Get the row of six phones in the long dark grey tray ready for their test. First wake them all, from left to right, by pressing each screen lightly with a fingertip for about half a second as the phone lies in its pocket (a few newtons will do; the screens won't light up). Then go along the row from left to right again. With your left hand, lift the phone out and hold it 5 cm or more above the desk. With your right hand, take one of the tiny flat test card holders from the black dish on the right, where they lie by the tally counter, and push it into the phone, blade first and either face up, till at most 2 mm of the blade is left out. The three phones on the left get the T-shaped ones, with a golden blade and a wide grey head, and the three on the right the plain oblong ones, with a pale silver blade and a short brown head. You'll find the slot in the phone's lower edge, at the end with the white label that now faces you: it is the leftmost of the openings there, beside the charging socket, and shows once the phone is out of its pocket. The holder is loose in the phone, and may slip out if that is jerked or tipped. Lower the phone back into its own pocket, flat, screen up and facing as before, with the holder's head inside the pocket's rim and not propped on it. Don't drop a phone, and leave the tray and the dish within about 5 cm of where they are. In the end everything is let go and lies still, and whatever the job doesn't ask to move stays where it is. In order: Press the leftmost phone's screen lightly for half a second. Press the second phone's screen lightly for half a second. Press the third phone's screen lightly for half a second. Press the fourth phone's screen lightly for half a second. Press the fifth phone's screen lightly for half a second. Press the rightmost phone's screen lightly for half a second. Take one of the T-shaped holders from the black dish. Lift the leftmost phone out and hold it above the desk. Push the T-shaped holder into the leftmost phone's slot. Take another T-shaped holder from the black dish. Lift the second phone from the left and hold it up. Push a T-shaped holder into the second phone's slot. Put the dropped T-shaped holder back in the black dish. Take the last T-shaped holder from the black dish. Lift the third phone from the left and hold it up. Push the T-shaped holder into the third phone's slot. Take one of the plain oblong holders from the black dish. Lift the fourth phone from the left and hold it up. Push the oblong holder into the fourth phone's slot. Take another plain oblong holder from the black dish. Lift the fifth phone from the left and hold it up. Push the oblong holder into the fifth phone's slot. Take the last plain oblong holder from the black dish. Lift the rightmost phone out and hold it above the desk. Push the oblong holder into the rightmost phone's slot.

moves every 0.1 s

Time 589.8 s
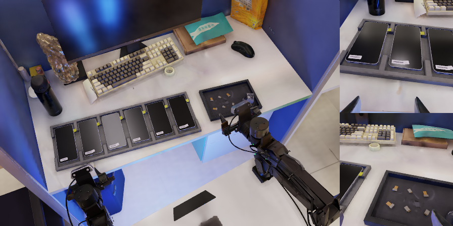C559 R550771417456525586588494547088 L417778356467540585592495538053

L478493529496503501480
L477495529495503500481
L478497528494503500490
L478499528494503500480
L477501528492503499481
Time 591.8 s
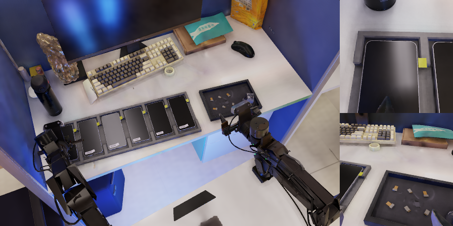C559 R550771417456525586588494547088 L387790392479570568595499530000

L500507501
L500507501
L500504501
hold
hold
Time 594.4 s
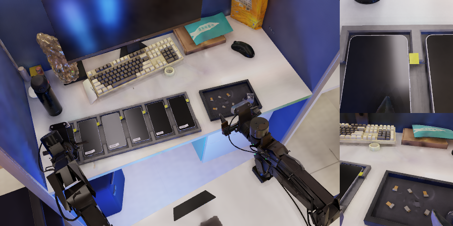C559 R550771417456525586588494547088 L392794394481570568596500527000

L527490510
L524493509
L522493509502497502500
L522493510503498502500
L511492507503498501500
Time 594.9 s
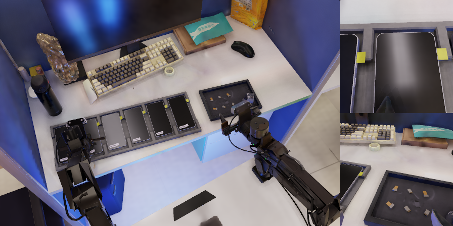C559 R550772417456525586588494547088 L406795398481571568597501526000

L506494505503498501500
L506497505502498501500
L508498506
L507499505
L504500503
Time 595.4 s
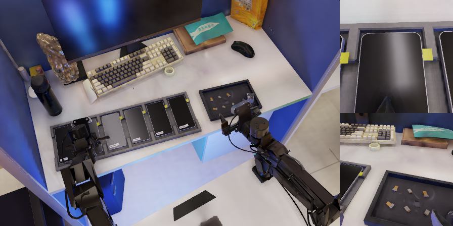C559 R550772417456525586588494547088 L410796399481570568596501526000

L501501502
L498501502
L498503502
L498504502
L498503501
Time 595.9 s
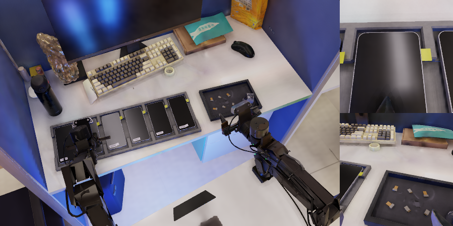C559 R550772417456525586588494547088 L410797400480569570596501527000

L499503500
L499503499
L499503499
L499503499
L499503499
L499503499
L499503499
L503493500
L506483501
L520484505
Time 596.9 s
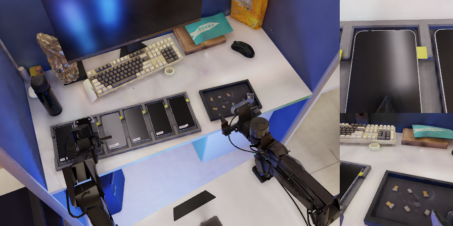C559 R550772417456525586588494547088 L412795400480570568596501527000

L529485512
L526490511
L523492510502497500500
L521492510502496500500
L522493511502497500500
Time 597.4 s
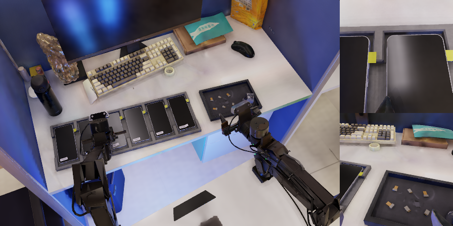C559 R550772417456525586588494547088 L427793405481570569597501526000

L512495507
L507499505
L507501505
L508501506
L506498507
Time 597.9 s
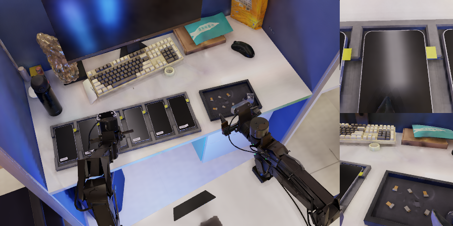C559 R550772417456525586588494547088 L432796406481571568596501527000

L503497506502498501500
L501497505503498501500
L499499504503498500500
L498501503
L498503502
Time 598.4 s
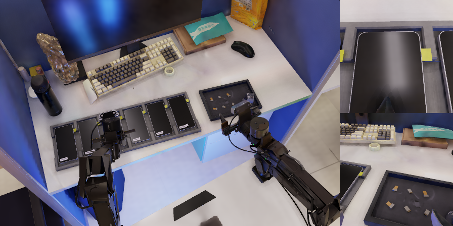C559 R550772417456525586588494547088 L434797408480569569596501527000

L498503501
L498503500
L499503499
L499503499
L499503499
L499503499
L498503499
L499503499
L502493500
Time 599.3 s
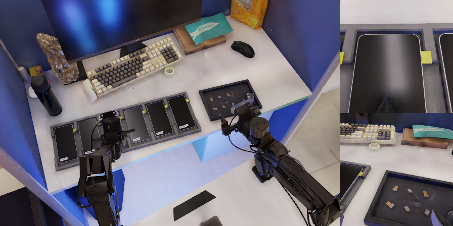C559 R550772417456525586588494547088 L434797408479569570596501528000

L506483501
L519484505
L529485511
L527489510
L524495509
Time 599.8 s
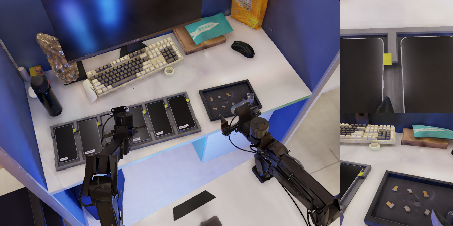C559 R550772417456525586588494547088 L445793411481570569597501526000

L522496509501497500500
L522496509
L512495506
L507498505
L507500505
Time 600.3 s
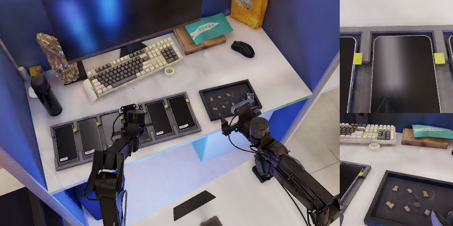C559 R550772417456525586588494547088 L454794413480570568596501527000

L509501505
L508499506
L504496506502498500500
L501497505502498500500
L499500504502498501500
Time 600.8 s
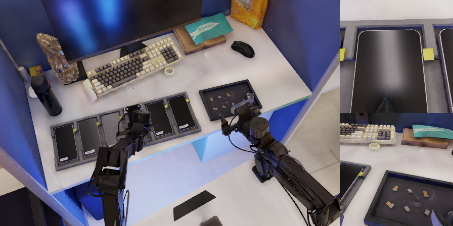C559 R550772417456525586588494547088 L457797414481571568596501527000

L498502503502498501500
L498503502
L498503501
L498503499
L499503498
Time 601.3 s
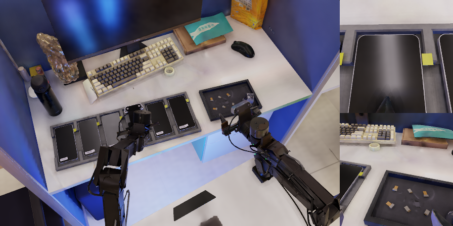C559 R550772417456525586588494547088 L457797416480569570596501527000

L498503498
L498503498
L498503498
L499503498
L499503498
L502493500
L505483501
L519483505
L530484510
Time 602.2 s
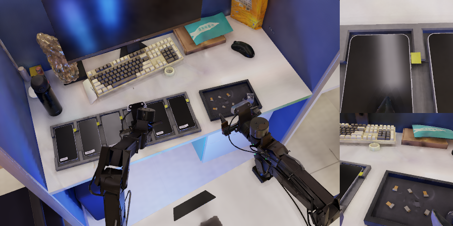C559 R550772417456525586588494547088 L462794417480570568596501527000

L528488511503498500500
L525495508
L523495509501497500500
L522493510
L513494506
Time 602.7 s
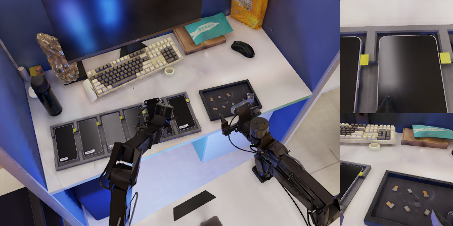C559 R550772417456525586588494547088 L476794420481570568596501526000

L508497505
L507499505502498501500
L510499505
L508497506502498500500
L505495506503498500500
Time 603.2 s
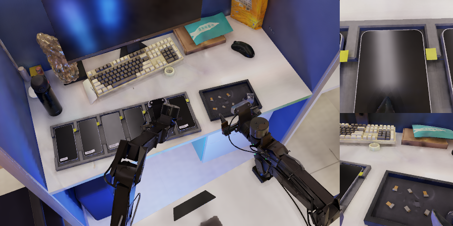C559 R550772417456525586588494547088 L480796421480571568596501527000

L501497504502498500500
L500499503502498500500
L501501503
L501504503
L500503502
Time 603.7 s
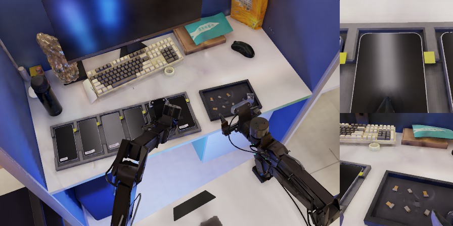C559 R550772417456525586588494547088 L481797422478569569596502528000

L500503501
L501503500
L500503500
L500503500
L500503500
L500503500
L500503500
R492502503494501498487 L498488499
R484504506488502495487 L495473498
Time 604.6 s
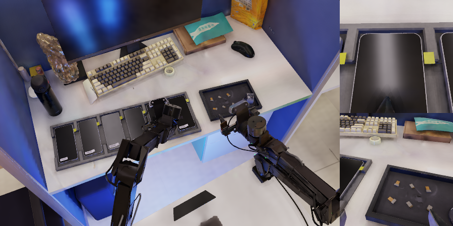C559 R548774417457534584587493548079 L480796422479570568596502528000

R488496506493503498493 L495476498
R491493507495504500485 L485475498
R489497507492504498486 L473478493
R486499507490503498492 L465477492
R486499507491503498485 L464480493503500500514
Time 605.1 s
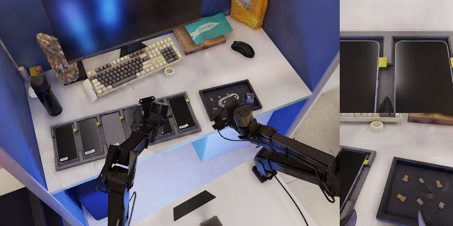C559 R542774419461548578589496546059 L469789418479571567596501529002

R487500507490504497486 L466485492503501500510
R487501506489504496493 L466488491503501500506
R493501504493503498500 L478488497503500500500
R494502503493503498486 L478488497504500500513
R490503504491503496486 L473489494503501500513
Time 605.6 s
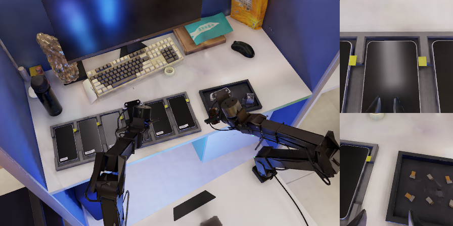C559 R536775422467562571590498543039 L456788413479571567596501528019

R487502505489502496493 L464488492503500501508
R493502503493502497500 L477488497504500501500
R492503501492502497486 L479489497503501500514
R490503503490502496486 L473489494503502500513
R487502504489502496493 L462488492503500501507
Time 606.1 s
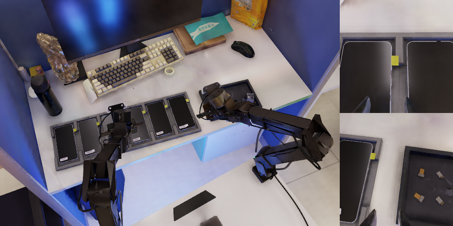C559 R530776424473573562591499541022 L441787409479571567596501529036

R492503501492502497500 L477489497503500501500
R493504501492502497487 L479490497503501500514
R490503502490502496487 L473490494503502500513
R487503503488502496494 L462489491503500501507
R493503501492502497500 L476489496503500502500
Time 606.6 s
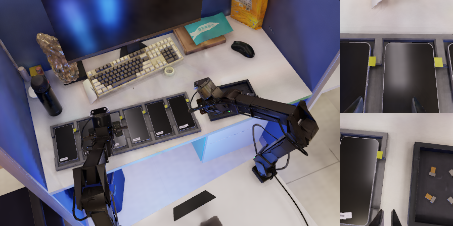C559 R524777426478583552592500539009 L426787404478571567595501530049

R494504500492502497492 L478490496503501501514
R490504502490502496492 L473490494503502501514
R487505503488502496500 L463489491503500501507
R494504500491501497500 L477489496503501501500
R495505500491502496500 L479490496503502501514
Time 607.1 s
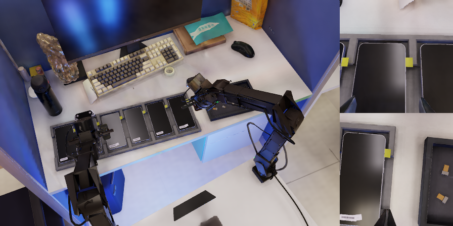C559 R519779428483590540593501537000 L414786400479571567596500530066

R491506501490502495500 L473490494503502501514
R488508502488502495500 L463490491503500502507
R495506499491502496500 L476490496502501502500
R495507500491502496500 L478490497502502501511
R491509502489502495500 L473492495502502501511
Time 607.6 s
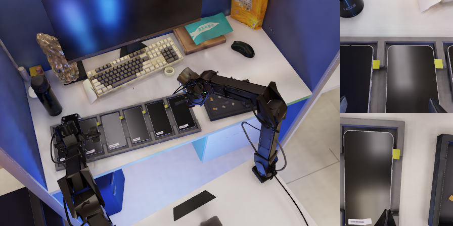C559 R513783430490596527594500535000 L401785396479570568596500529083

R489511502488502495500 L465495491502501501506
R496507499492502497500 L478495496
R496506499492502497500 L485498499
R493507501491502496500 L486501499
R493509500490502495500 L483502498
